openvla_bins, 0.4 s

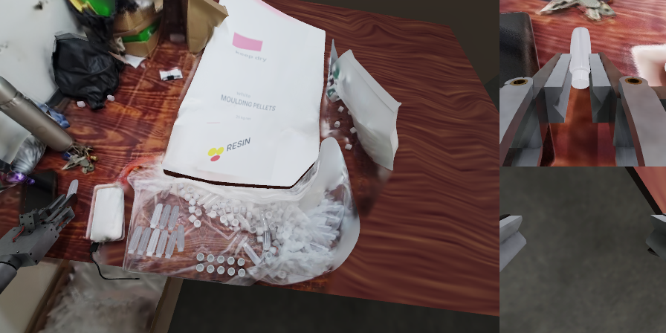R 317 415 386, -8 19 98, 74 -65 18, 83. L -514 93 610, -15 -50 86, 99 -6 14, 13. Camera 651, 9 -47 -88

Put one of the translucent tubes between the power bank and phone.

128 128 128 128 128 128 255 128 128 127 128 127 128 85
